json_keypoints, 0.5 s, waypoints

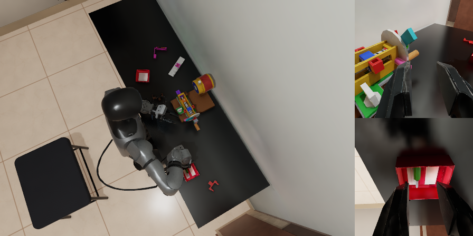R 163 -267 60, 0 -23 -97, 100 -1 0, 31. L 219 -32 126, 68 -72 -13, -73 -69 0, 29. Camera 87 -322 1257, 12 25 -96, 90 -44 0
{"right": {"points": [162.5, -239.7, 177.1, 137.2, -266.9, 60.2, 187.9, -267.6, 60.4]}, "left": {"points": [137.3, 53.9, 141.7, 201.5, -49.2, 125.8, 236.9, -15.5, 125.8]}}

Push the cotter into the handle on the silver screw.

{"right": {"points": [158.6, -243.5, 175.2, 131.9, -271.2, 58.7, 183.1, -272.0, 58.4]}, "left": {"points": [138.4, 54.4, 141.6, 202.0, -48.8, 125.1, 237.4, -15.6, 124.7]}}
